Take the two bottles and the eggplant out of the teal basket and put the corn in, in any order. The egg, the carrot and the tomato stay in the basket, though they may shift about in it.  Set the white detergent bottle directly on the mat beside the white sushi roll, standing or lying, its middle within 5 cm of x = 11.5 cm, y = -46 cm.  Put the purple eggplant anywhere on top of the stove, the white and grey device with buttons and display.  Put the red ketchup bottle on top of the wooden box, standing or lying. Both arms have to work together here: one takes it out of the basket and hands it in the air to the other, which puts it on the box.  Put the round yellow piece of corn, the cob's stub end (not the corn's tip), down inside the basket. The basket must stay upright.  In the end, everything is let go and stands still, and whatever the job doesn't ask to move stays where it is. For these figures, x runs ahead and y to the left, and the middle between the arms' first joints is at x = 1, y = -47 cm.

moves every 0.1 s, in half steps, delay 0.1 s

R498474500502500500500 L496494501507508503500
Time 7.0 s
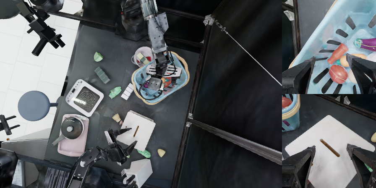C588 R492650211579550536540503408057 L532657270525584451410539520057

R496448499504500499500 L494488501513516503500
R483414481506500501500 L484482504527534508495
R471390466508500500500 L476480512536548512495
R464410451494480512500 L471478515540552513494
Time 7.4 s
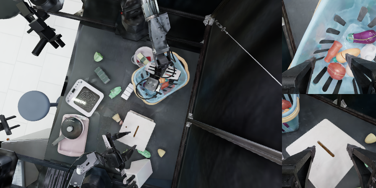C588 R491642207579551535540501408057 L528657271515590460415532541054

R461438446481458525500 L467476516540550513500
R460460435477452532500 L472476513535546510495
R473470455489468525500 L484480504520528506500
R464476451488470527500 L484482504517526504500
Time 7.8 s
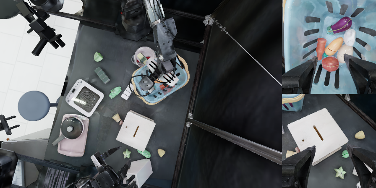C588 R484633195562566542561493421057 L523655275499598481430513571048

R470480470492476520500 L489486498511516502500
R468476458491472523500 L492484502513518501500
R461474448484462526500 L494484501513522501500
R464472441484464526500 L497484503513520501500
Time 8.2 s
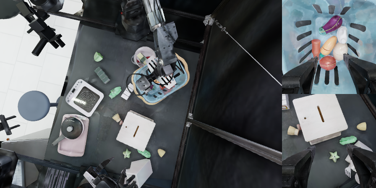C588 R477632185544578544578492438057 L520654277495599491439504579047

R463474447486468526500 L498486499508514500500
R469478462489474521500 L500490500504506499500
R476482469490478519500 L500492500500500500500
R485482481495484514500 L501492498
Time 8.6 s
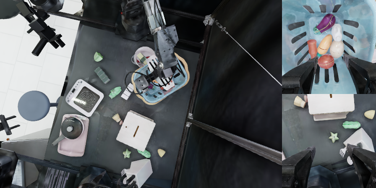C588 R471630174523588541590497456057 L520654278493600497445499584047

R493488489496490511500 L501492496
R498494499497496507500 L501492496
R499498502 L501492496
R501498506 L501492496
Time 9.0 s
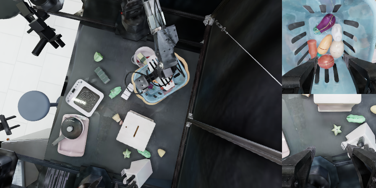C588 R468629171516591538592500462057 L520654278493600497445499584047

R504496507 L501492496
R504496507 L501492496
R504496507 L501492498
R504496507 L501494498
R504496507 L501494498
R501498506 L501494498
R503498505 L502494500
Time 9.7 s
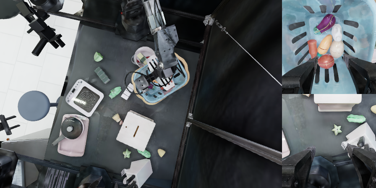C588 R468629171515591539592501462057 L520654278493600497445499584047

R503498503 L502494500
R503498503 L502494500
R503498503 L501494498
R503498503 L500494498
R503498503 L500496498
R503498503
R502498501
hold
R502498501 L502496500
R503496503
hold
R502498501
R502496501
R500496502
R502496501
R502496501
R502496501
R502496501 L490502502506500501494
R502496501 L482502504515500501494
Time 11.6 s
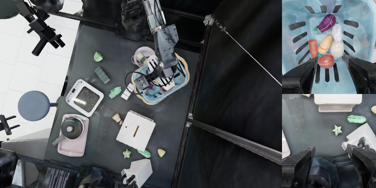C588 R468629171515591539592501462057 L520653278493600497445499583045

L471506509521498501493
L465512510523498501500
L471512509519500502500
L481510508516500500500
